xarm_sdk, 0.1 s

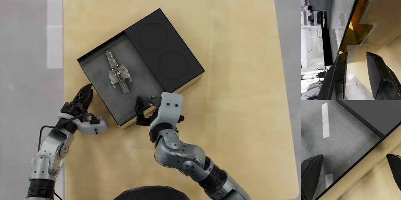R 294 -21 57, 77 10 -63, -18 -92 -36, 78. L 346 147 41, 82 -47 -33, -34 7 -94, 23. Camera 149 5 859, 19 -2 -98, -10 -99 0
right.set_servo_cartesian([294.5, -20.8, 57.4, -150.2, -43.5, -32.6])
right.set_gripper_position(811)
left.set_servo_cartesian([345.5, 146.9, 41.2, -109.4, -5.7, -117.8])
left.set_gripper_position(243)

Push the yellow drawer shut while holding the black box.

right.set_servo_cartesian([289.5, -22.0, 50.7, -152.3, -42.6, -30.7])
right.set_gripper_position(809)
left.set_servo_cartesian([344.9, 146.1, 42.2, -109.6, -6.3, -116.9])
left.set_gripper_position(292)
